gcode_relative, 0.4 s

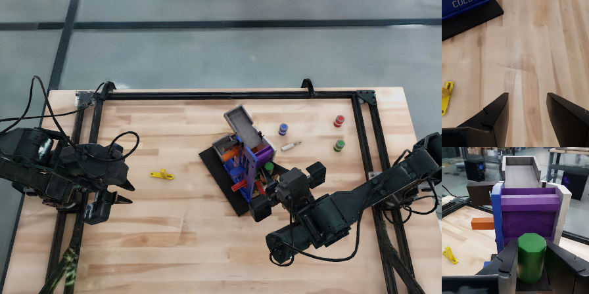R 1 -94 264, 84 48 -26, 50 -87 0, 20. L -46 238 223, -13 -57 -81, -99 3 14, 30. Camera -310 11 1041, 43 1 -90, 0 -100 -1

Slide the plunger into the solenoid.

T1 G91 G1 X0.2 Y0.2 Z-1.3 A0.2 B-0.4 C0.1 S35.5
T2 G91 G1 X0.0 Y0.0 Z0.0 A0.0 B0.0 C0.0 S30.3
